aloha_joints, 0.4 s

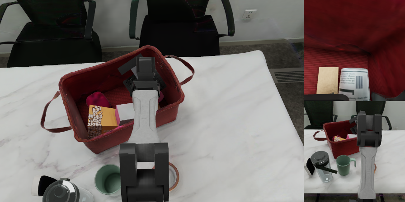R joints 1 134 109 -26 -4 -32, 577 -1 46, 63 8 -77, 46 -84 29, 72. Camera 148 -12 765, 47 1 -88, 0 -100 -1
[0.019, 2.340, 1.911, -0.461, -0.068, -0.558, 0.98]

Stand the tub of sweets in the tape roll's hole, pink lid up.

[0.013, 2.346, 1.900, -0.459, -0.072, -0.563, 0.97]
